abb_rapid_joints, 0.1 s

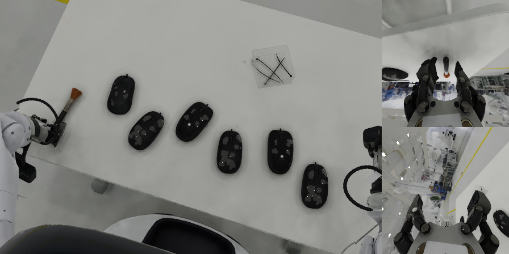R joints -98 -65 91 -102 12 -2 11, 528 -271 321, 96 27 3, 9 -21 -97, 113. L joints 90 -83 -116 -79 -92 37 58, 380 422 21, 37 -6 -93, 16 99 0, 40. Camera 137 -27 1121, 31 10 -95, 31 -95 0
T_ROB_R: MoveAbsJ [-98.3,-65.4,90.5,-101.6,12.2,-1.9,11.0], vmax, fine, tool0;
T_ROB_R: g_MoveTo 112.6;
T_ROB_L: MoveAbsJ [89.7,-83.0,-115.6,-78.7,-91.5,36.9,57.8], vmax, fine, tool0;
T_ROB_L: g_MoveTo 39.6;

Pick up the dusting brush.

T_ROB_L: MoveAbsJ [89.8,-82.0,-114.5,-77.7,-91.9,36.2,57.0], vmax, fine, tool0;
T_ROB_L: g_MoveTo 38.3;
